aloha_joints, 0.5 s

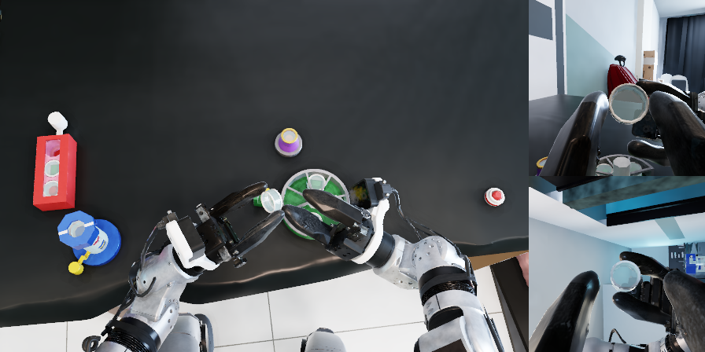R joints -36 -28 34 57 86 65 77, 275 -38 129, 32 88 34, -13 40 -91, 43. L joints -7 9 -23 29 -31 -47 -46, 266 7 150, 54 -75 37, -82 -58 2, 27. Camera 91 -8 723, 35 3 -94, 9 -100 0
[-0.123, 0.159, -0.402, 0.499, -0.534, -0.824, -0.808, 0.39, -0.621, -0.484, 0.600, 0.990, 1.500, 1.131, 1.352, 0.62]

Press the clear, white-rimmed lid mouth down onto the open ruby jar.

[-0.123, 0.159, -0.402, 0.499, -0.534, -0.824, -0.808, 0.00, -0.567, -0.466, 0.510, 0.849, 1.639, 1.151, 1.107, 0.63]
